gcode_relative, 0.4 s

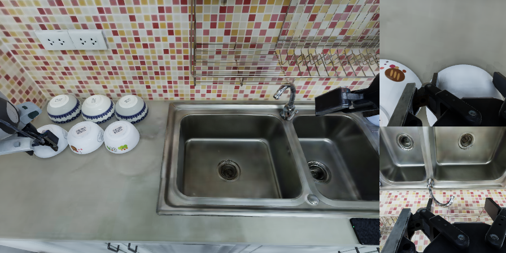R 351 -307 392, 49 -1 -87, 1 100 0, 88. L 466 568 25, 1 0 -100, -21 98 -1, 88. Camera 73 -24 695, 62 3 -79, 3 -100 -2

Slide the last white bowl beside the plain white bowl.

T2 G91 G1 X10.0 Y4.0 Z0.2 A0.0 B0.0 C-3.1 S88.0
